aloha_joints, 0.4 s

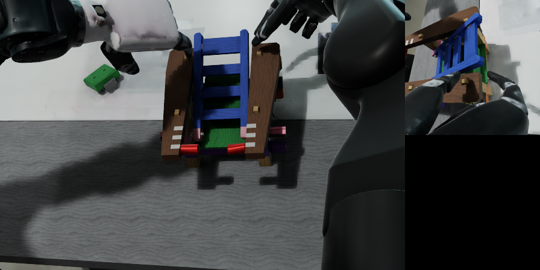R joints -86 -16 101 76 66 14 44, 599 -50 145, -32 69 -65, 91 5 -40, 36, tips 3 86 174, 5 144 186, -7 91 119, -28 92 121, -46 95 119. L joints -84 44 -74 -6 29 -2 -34, 494 70 198, 23 15 -96, 40 -92 -5, 66, tips 13 90 166, 15 176 168, 22 103 108, 41 105 108, 58 110 105. Camera -27 -184 720, 58 25 -77, 16 -97 -19
[-1.467, 0.765, -1.283, -0.107, 0.514, -0.033, -0.585, 0.69, 0.013, 0.090, 0.166, 0.015, 0.176, 0.168, 0.022, 0.103, 0.108, 0.041, 0.105, 0.108, 0.058, 0.110, 0.105, -1.508, -0.285, 1.761, 1.335, 1.146, 0.241, 0.764, 0.37, 0.003, 0.086, 0.174, 0.005, 0.144, 0.186, -0.007, 0.091, 0.119, -0.028, 0.092, 0.121, -0.046, 0.095, 0.119]

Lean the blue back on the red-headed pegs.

[-1.410, 0.805, -1.321, -0.048, 0.644, 0.030, -0.559, 0.75, 0.013, 0.090, 0.166, 0.015, 0.176, 0.168, 0.022, 0.103, 0.108, 0.041, 0.105, 0.108, 0.058, 0.110, 0.105, -1.508, -0.285, 1.761, 1.335, 1.146, 0.241, 0.764, 0.43, 0.003, 0.086, 0.173, 0.005, 0.143, 0.186, -0.007, 0.091, 0.119, -0.028, 0.092, 0.121, -0.046, 0.095, 0.119]
